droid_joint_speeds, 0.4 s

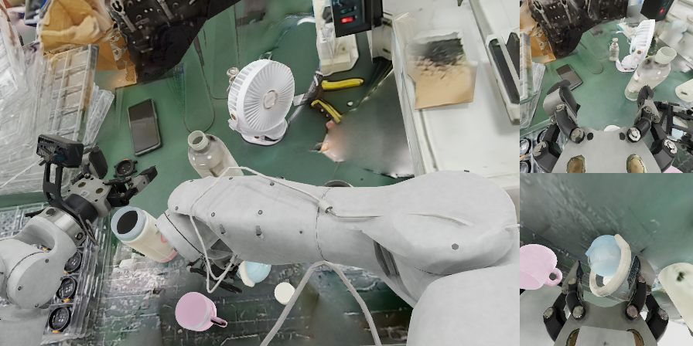R joints -11 -82 -15 -85 -9 32 68, 326 37 40, 3 4 -100, 78 -63 0, 85. L joints 103 -76 -92 -125 72 -8 -33, 445 232 209, 91 -24 -34, -25 -97 0, 107. Camera 147 -205 759, 43 29 -85, 14 -96 -26

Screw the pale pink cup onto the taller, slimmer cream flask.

[0.22, 0.06, 0.11, -0.24, 0.08, 0.12, 0.20, 0.23, -0.12, 0.16, -0.19, -0.14, -0.39, -0.19, -0.33, 0.27]
